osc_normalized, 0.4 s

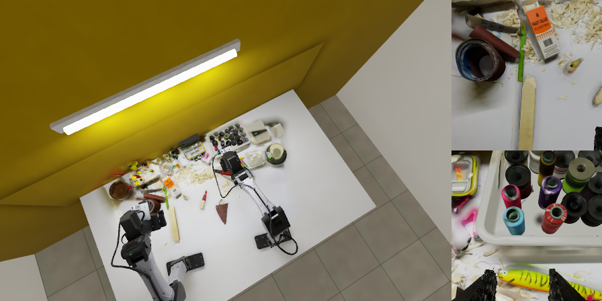R 486 -111 135, 63 13 -76, 19 -98 -1, 35. L 277 288 297, 44 -4 -90, 0 -100 4, 94. Camera 205 -34 1314, 26 -7 -96, -27 -96 0

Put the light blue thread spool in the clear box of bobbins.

[-0.194, -0.085, 0.052, 0.004, 0.004, 0.000, 0.28, 0.000, 0.000, 0.000, 0.000, 0.000, 0.000, -1.00]
